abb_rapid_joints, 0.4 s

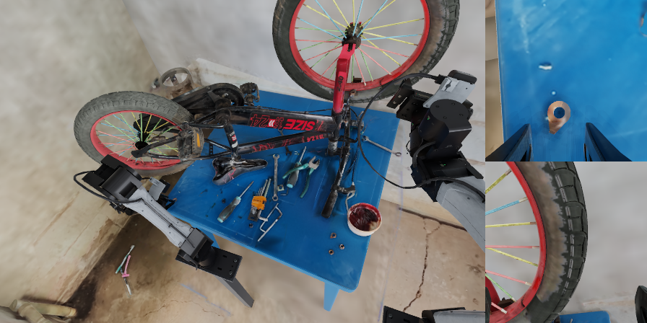R joints 25 83 68 18 24 13, 451 -177 491, 100 2 5, 3 -97 -26, 97. L joints 78 126 60 -26 40 92, 173 606 33, 62 -15 -77, -24 -97 0, 36. Camera -149 -37 960, 50 35 -79, 36 -92 -18
T_ROB_R: MoveAbsJ [25.0,82.5,67.8,18.0,23.7,13.4], vmax, fine, tool0;
T_ROB_R: g_MoveTo 97.2;
T_ROB_L: MoveAbsJ [78.0,125.7,60.0,-25.6,40.0,92.0], vmax, fine, tool0;
T_ROB_L: g_MoveTo 35.7;

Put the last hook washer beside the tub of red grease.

T_ROB_R: g_MoveTo 97.8;
T_ROB_L: MoveAbsJ [76.4,126.7,59.4,-22.2,39.8,89.8], vmax, fine, tool0;
T_ROB_L: g_MoveTo 36.8;
